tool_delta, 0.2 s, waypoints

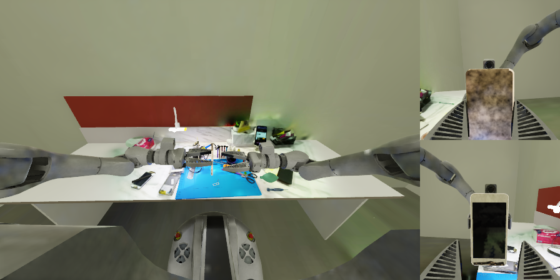R 69 363 442, -100 0 0, 0 -5 100, 89. L -2 339 438, 100 0 -1, -1 5 -100, 67. Base. Camera 592, 0 50 87, 100 0 0

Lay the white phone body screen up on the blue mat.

R500500500500500500502 L502499500500501500488 B500500500
